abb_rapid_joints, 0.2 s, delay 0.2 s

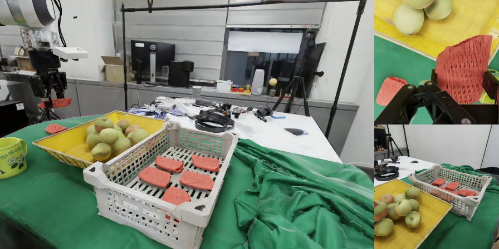R joints 0 18 38 -125 -17 140 -68, 455 343 194, 5 1 -100, -88 -46 -5, 61. Camera 93 -297 357, 86 38 -34, 42 -91 5
MoveAbsJ [-0.4,18.1,38.1,-124.6,-17.3,140.0,-67.9], vmax, fine, tool0;
g_MoveTo 60.5;

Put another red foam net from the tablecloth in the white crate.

MoveAbsJ [-7.9,10.8,40.7,-132.0,-7.7,141.7,-77.7], vmax, fine, tool0;
g_MoveTo 20.8;
